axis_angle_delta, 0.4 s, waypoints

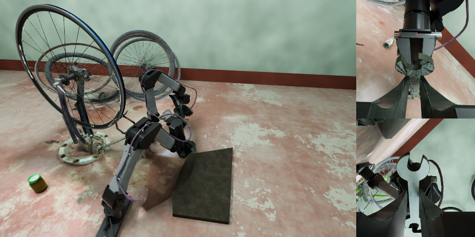R -214 -286 171, -48 78 -41, -73 -9 67, 14. L -196 -247 197, 29 -94 17, -73 -10 67, 13. Camera -335 727 817, 12 -83 -54, -99 -15 0

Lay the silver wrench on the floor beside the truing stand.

right position: 0.0 0.0 0.0; rotation: -0.89 0.35 -0.29 0.5; gripper: 4.5
left position: 0.0 0.0 0.1; gripper: 0.0
